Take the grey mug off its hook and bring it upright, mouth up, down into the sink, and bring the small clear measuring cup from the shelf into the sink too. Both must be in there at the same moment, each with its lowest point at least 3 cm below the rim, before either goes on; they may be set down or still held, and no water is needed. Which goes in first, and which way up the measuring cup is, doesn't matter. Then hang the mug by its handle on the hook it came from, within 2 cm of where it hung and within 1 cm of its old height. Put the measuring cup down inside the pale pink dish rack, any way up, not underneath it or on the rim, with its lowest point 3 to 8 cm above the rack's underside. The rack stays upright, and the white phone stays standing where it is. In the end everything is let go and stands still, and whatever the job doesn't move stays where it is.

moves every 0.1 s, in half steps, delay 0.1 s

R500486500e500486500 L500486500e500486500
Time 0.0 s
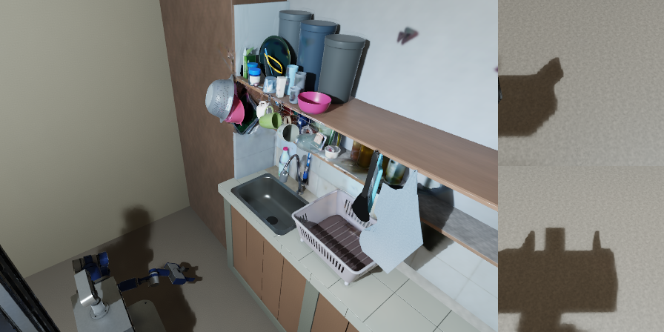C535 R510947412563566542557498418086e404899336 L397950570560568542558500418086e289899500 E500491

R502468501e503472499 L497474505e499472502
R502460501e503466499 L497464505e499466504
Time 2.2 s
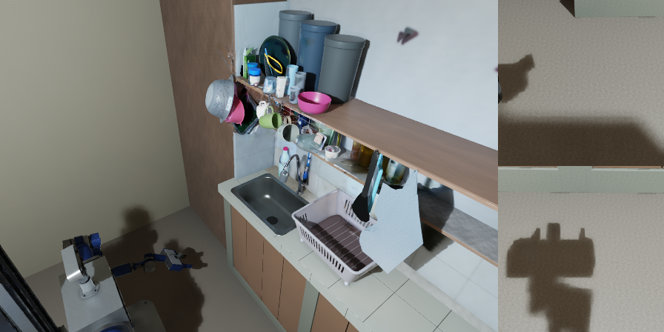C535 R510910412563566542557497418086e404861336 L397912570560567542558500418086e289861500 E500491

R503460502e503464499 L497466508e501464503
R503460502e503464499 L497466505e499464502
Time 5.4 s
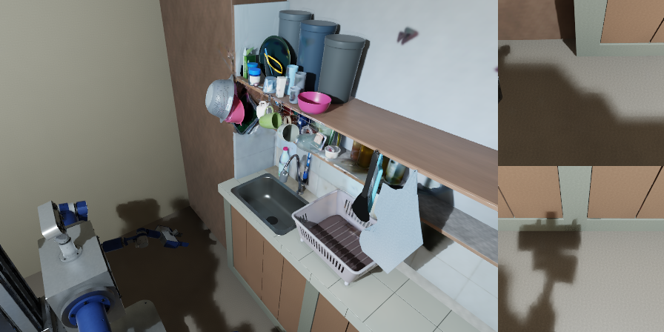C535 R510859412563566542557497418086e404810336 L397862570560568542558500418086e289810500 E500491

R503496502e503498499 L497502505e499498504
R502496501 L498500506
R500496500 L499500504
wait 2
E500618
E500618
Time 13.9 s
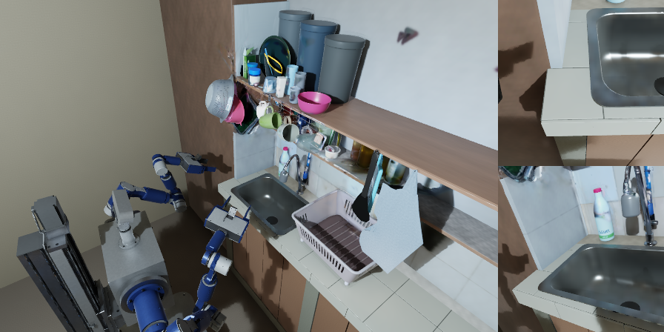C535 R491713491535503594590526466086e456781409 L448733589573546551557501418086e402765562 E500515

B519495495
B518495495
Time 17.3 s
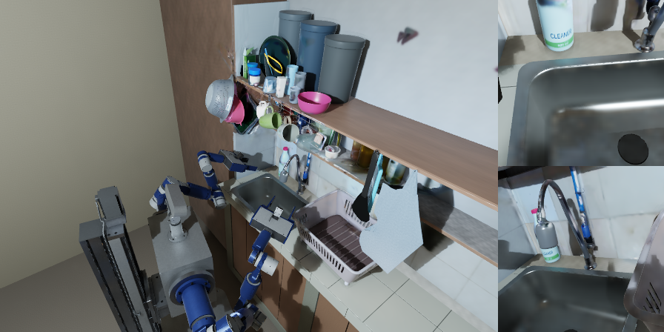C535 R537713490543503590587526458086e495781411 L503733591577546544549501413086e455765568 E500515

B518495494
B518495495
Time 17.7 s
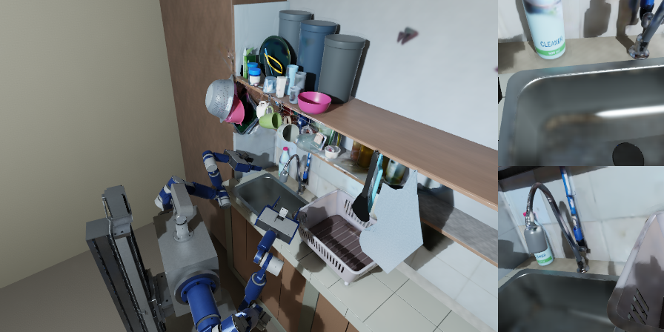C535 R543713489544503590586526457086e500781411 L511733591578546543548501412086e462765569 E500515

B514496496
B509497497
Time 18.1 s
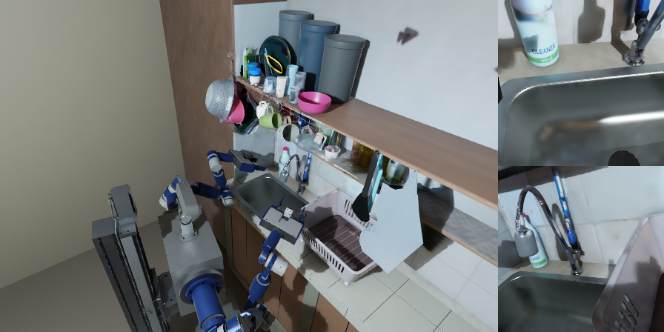C535 R546713489545503589586526456086e503781411 L515733591578546542547501412086e466765569 E500515

hold
hold
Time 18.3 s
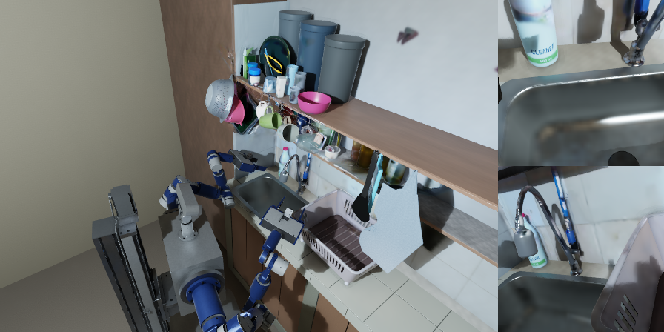C535 R547713489545503589586526456086e504781411 L515733591578546542547501412086e466765569 E500515

E563503
E563503
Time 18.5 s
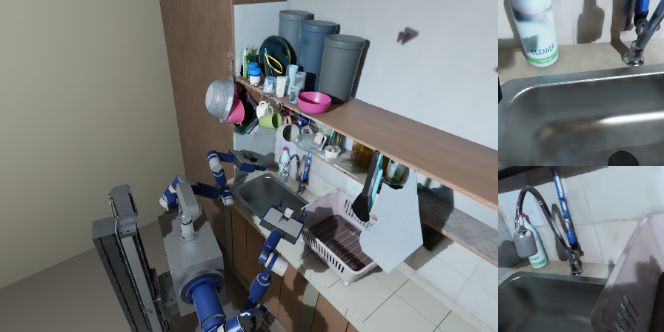C535 R547713489545503589586526456086e504781411 L515733591578546542547501412086e466765569 E506515

E525502
hold
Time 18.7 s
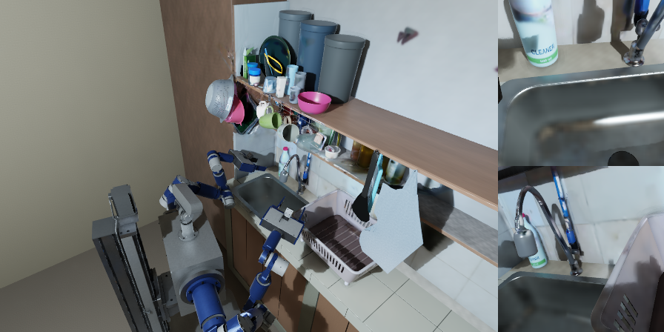C535 R547713489545503589586526456086e504781411 L515733591578546542547501412086e466765569 E512515

hold
R491468509508500506500 L506466509504492498500
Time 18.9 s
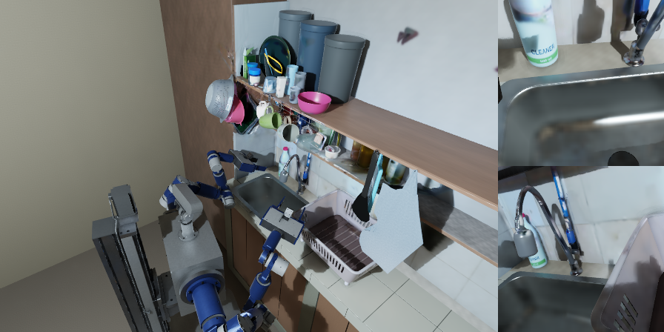C535 R547713489545503589586526456086e503781412 L515733591578546542547501412086e467764569 E512515

R485438519518500513500 L510436517507484493500
R479412527526500516500 L516406523511478488500
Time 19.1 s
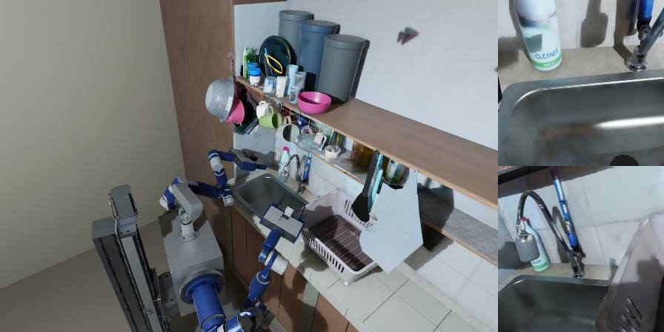C535 R546710490545502589585531457086e502779414 L516729592577544546551501414086e468762570 E512515

R475402532528498519500 L521390529512474486500
R473394535530498521500 L522380532513472485500
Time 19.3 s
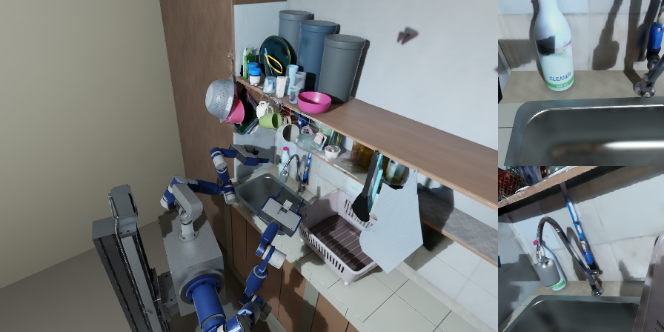C535 R543698494545494589582543462086e498773420 L519716596573538556560502420086e470753572 E512515

R473392535532500520500 L519378533513472485500
R472392534532500520500 L520380534512472486500
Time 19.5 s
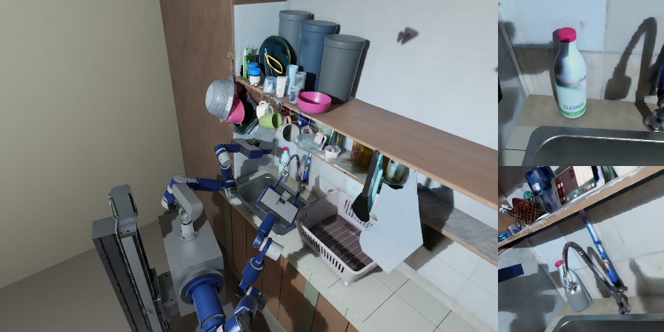C535 R541687498546487588578554467086e493767424 L521703599569531566568502427086e472744573 E512515

R472392534531498519500 L523382533512472486500
R473394532531498519500 L527412541510480490500
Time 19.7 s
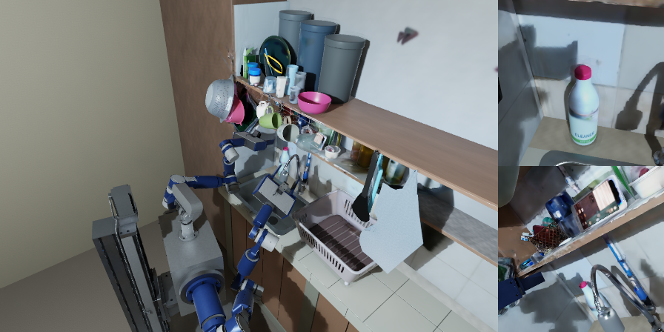C535 R539678501547482587575561473086e490763427 L523694602564526572574502433086e473739573 E512515

R485438519516500511500e504466512 L518460527506492495500e505486493
R485440519516500511500e513466509 L520472531503492495500e505492493
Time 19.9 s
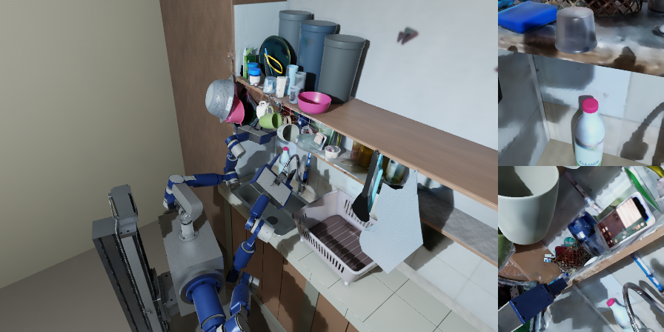C535 R536669504547477585571568479086e487757430 L526686606561522576578502438086e474734573 E512515

R484428523520500514500 L534480543502494497500
R480422522521498512500 L536494550
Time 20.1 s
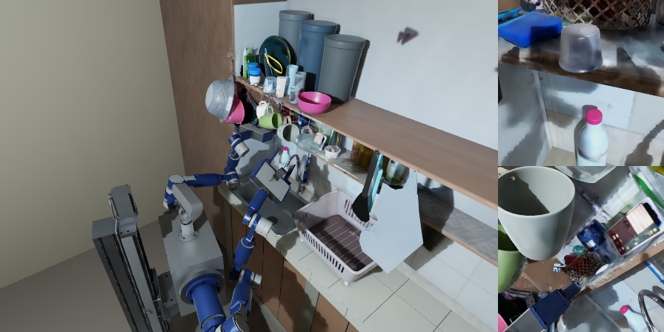C535 R535663506549474583567572483086e488754431 L529684610559520578580501440086e474734572 E512515

R489456512513500506500e503474507 L521502529
R496488502e517494500 L504500508
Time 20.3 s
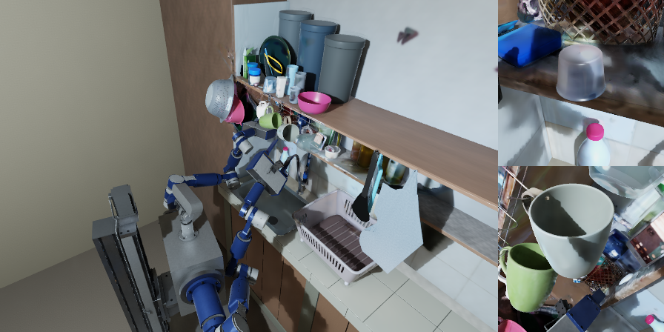C535 R533655508549470582564576489086e486750433 L532683614559520579580502440086e473734573 E512515

hold
hold
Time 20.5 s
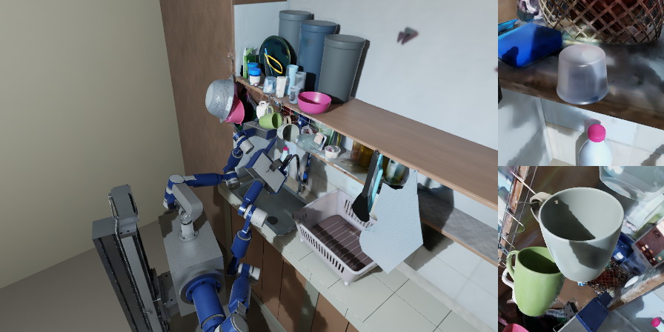C535 R532655508549469581564576490086e487749433 L532684615558520579580502440086e473734574 E512515

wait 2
R507494525 L504500508500502500495
R515490549497500500500 L509502516498502499495
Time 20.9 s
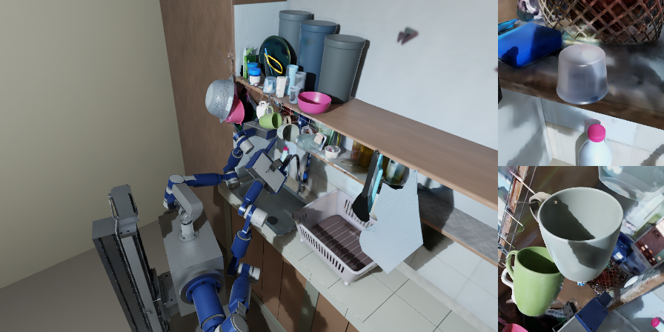C535 R533655509549469581564576489086e487749433 L532684615559520578580502440085e473734574 E512515

R518490559496500502500e532466503 L509502518498500499490
R518486561497498501500e540464501 L510504517500500500490
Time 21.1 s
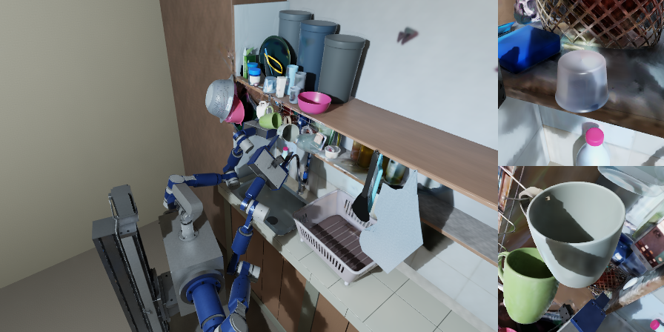C535 R534654515550471582564576489086e488746433 L533684616559520578579501439080e473735574 E512515

R518488551 L511504515500500500490
R514490539 L510504514499500502490e508506489
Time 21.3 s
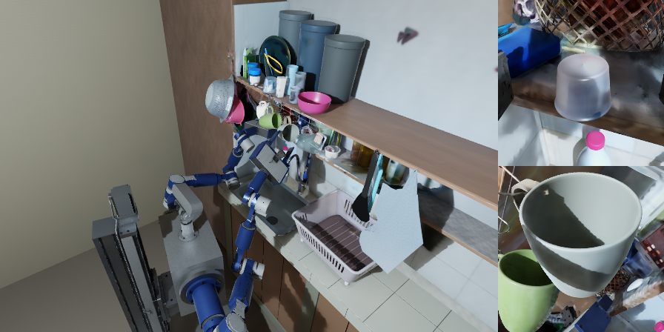C535 R537653521549472582564576488086e492743433 L534684618559520578579501439072e473735574 E512515

R513490534e528474498 L510502514500500500490e509506487
R513492534e535474495 L512502511500500500490
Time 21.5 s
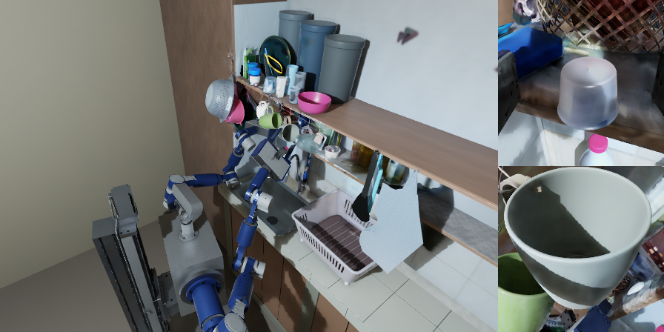C535 R538652525549472582564576488086e493741433 L535684620559520578580501439065e473736574 E512515

R516492533 L511504512500500500491
R515490535 L510504514500500500494
